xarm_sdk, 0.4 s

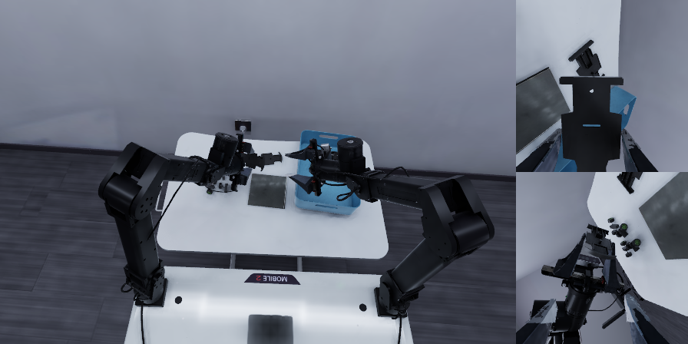R 341 -49 188, 38 83 -41, -50 -19 -85, 63. L 402 71 119, 60 -46 -65, 70 -10 71, 49. Camera -169 36 938, 54 1 -84, 4 -100 1
right.set_servo_cartesian([340.7, -49.4, 187.5, -115.7, 20.3, -33.8])
right.set_gripper_position(612)
left.set_servo_cartesian([401.6, 71.1, 119.0, 132.7, 15.1, 65.9])
left.set_gripper_position(478)

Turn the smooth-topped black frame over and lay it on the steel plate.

right.set_servo_cartesian([341.2, -47.3, 188.5, -115.2, 20.1, -33.7])
right.set_gripper_position(620)
left.set_servo_cartesian([386.5, 47.7, 144.9, 118.6, 22.3, 61.1])
left.set_gripper_position(350)
